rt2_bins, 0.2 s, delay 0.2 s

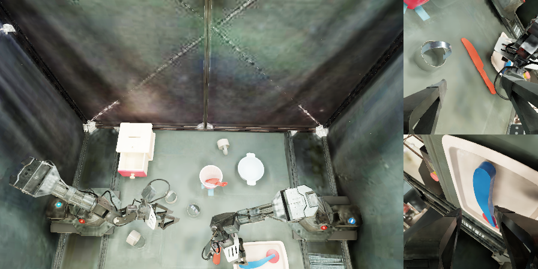R -175 -169 59, -50 -55 -67, 79 2 -61, 35. L -30 117 148, 13 -88 -46, -56 -45 70, 61. Camera -220 5 1233, 45 1 -89, 2 -100 0

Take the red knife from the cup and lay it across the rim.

0 130 129 133 128 126 125 108 128 128 128 128 128 128 3
